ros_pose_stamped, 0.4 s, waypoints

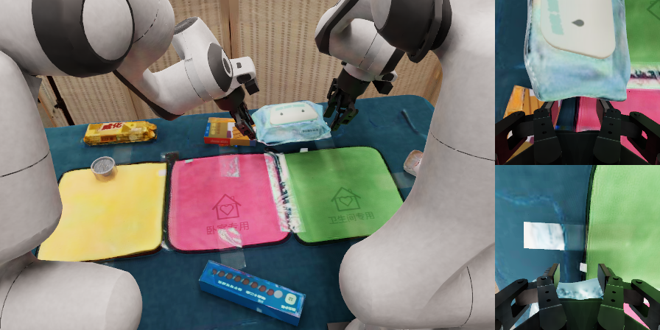R 560 -268 101, -1 28 -96, -100 -7 -1, 47. L 545 -46 99, 2 -41 -91, -100 -8 1, 47. Camera -183 -1 771, 66 -3 -75, -7 -100 -2
right_pose: {position: {x: 0.5598, y: -0.2678, z: 0.1010}, orientation: {x: -0.725, y: 0.674, z: 0.101, w: 0.101}}
right_gripper: {position: 0.0467}
left_pose: {position: {x: 0.5455, y: -0.0459, z: 0.0990}, orientation: {x: 0.717, y: -0.664, z: 0.152, w: 0.146}}
left_gripper: {position: 0.0467}

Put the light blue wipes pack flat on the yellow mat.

right_pose: {position: {x: 0.5316, y: -0.1989, z: 0.1048}, orientation: {x: -0.726, y: 0.671, z: 0.109, w: 0.103}}
right_gripper: {position: 0.0463}
left_pose: {position: {x: 0.5197, y: 0.0019, z: 0.1063}, orientation: {x: 0.722, y: -0.659, z: 0.156, w: 0.145}}
left_gripper: {position: 0.0470}
